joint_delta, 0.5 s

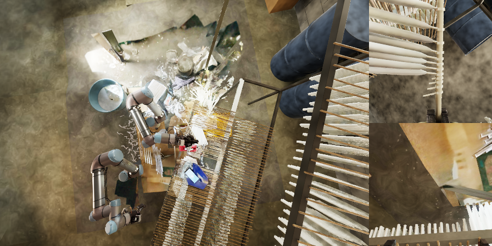R joints 44 -127 110 -95 -70 -42, 375 -411 425, 50 -2 -87, 1 100 -2, 88. L joints 53 -113 109 -160 -36 24, 532 383 634, 94 31 -16, -16 79 60, 8. Camera 410 420 1510, -3 6 -100, 91 42 0

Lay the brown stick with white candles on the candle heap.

L571549445592440430492
